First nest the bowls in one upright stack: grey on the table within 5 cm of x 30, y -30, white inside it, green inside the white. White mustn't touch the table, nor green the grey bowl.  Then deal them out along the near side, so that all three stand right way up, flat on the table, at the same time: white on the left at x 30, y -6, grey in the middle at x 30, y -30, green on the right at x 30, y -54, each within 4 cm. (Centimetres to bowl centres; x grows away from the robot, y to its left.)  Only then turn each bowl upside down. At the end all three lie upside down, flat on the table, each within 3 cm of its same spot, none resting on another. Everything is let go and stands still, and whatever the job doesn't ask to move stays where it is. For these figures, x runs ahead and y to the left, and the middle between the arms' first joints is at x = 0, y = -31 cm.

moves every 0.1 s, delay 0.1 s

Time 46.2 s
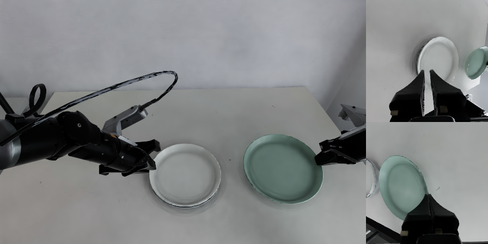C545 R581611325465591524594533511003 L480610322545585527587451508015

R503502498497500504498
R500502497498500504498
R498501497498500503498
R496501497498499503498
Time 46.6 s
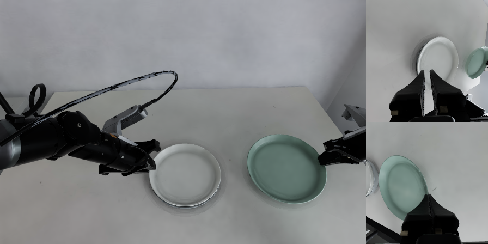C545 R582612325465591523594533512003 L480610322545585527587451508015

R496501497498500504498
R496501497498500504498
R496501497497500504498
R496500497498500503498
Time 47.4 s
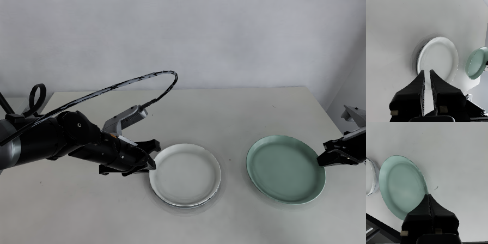C545 R581612325462590522593536511003 L480610322545585527587451508015

hold
R500511499495500502498 L495506500499499501500
R500522499491500504498 L489512500497497502500
R500527499489500505498 L491520500494498503500
R500527499490500504498 L495526499492499504500
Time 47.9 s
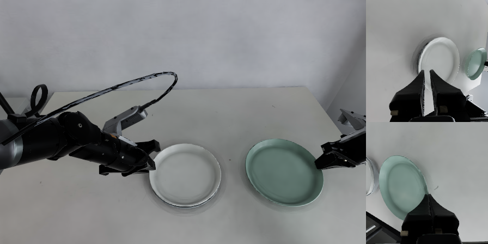C545 R581618324459590515591540509003 L479612322544586526588453510015

R500518499493500503498 L501523499493501503500
R499511499495500502498 L506514501496502502500
R500506499498500501520 L504506501
R500504499499500500520 L503502500
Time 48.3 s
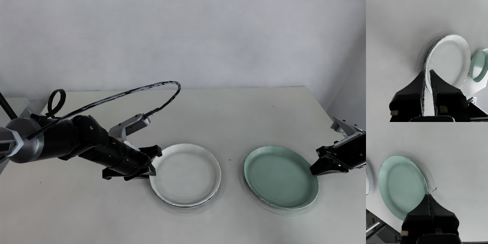C545 R581622324456589509590544506008 L480618323542589521589455512015

R500502499500499499514
hold
L500500498
L500500498
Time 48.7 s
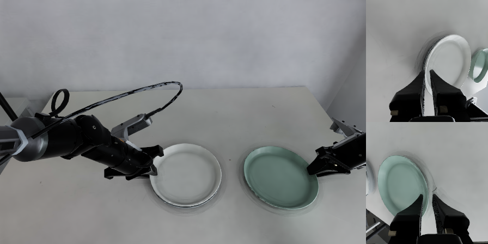C545 R581623324456589509590544505022 L480619323542589521589456512015

L500500498
R500493498501499498500 L500500498
R500487498502499497500
R500484498503499497500
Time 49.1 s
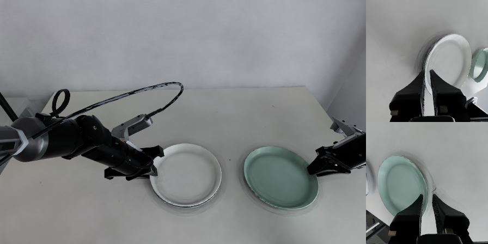C545 R582622325457590511590543506022 L480619323541589521589456512015

R499484498503499497500
R498486498
R497488497501499499500
R498490497
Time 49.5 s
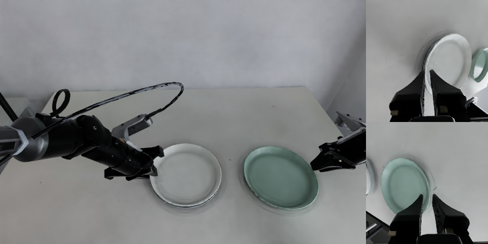C545 R582618325459590513591540508022 L480619323541589521589456512015

R498490498496498495500
R497490498491496492500
R497490498490496491500
R499493498493498494500
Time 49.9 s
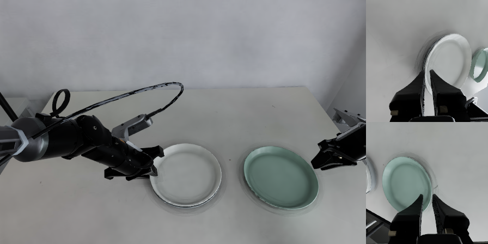C545 R581615325465593506593534510022 L480619323541589521589456512015

R500497498496500497500
hold
hold
hold
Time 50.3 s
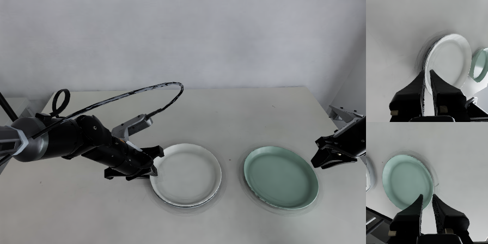C545 R581614324467594504594533509022 L480619323541589521589456512015

hold
hold
hold
hold
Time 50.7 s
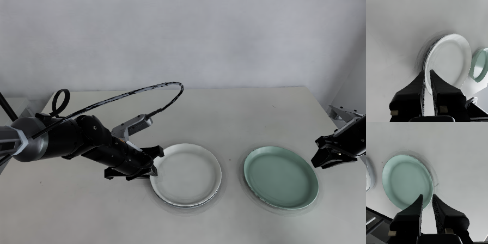C545 R581614324467594503594532509022 L480619323541589521589456512015

hold
L499500500500500500485
L499500499500500500485
hold
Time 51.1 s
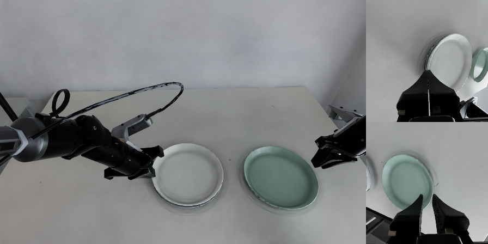C545 R581614324467594503594532509022 L480619323541589520589456512003

hold
hold
L500484501505500498498
L499469502509500496498
L485469502509502498498
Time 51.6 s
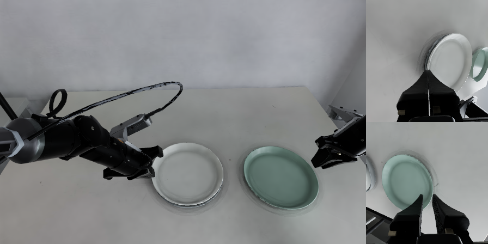C545 R581614324467594503594532509022 L480615322543587524588454510003

L471477503508504502498
L469488502505504504498
L465494502504505505498
L461497502503505506498
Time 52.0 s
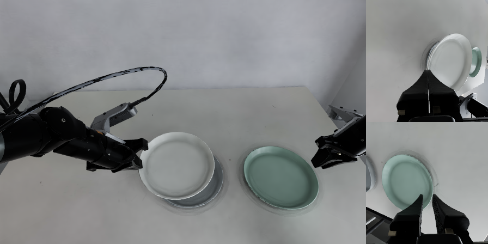C545 R581614324467594503594532509022 L471608323542586528589455503003

L459499502502505506498
L458499502502505506498
L457500502501505505498
L459500501501505505498
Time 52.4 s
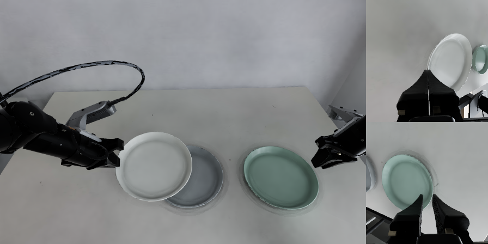C545 R581614324467594503594532509022 L456607324538588528592461497003

L460501501500505504498
L459502502499505503498
L461501503499505503498
L460505503498505502498
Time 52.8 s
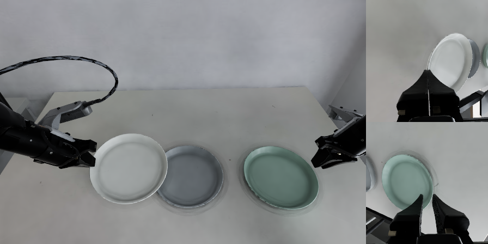C545 R581614324467594503594532509022 L442607324535589528594466492003

L461508502497505501498
L463509502497505499498
L476507501497504498498
L481506501497504498498
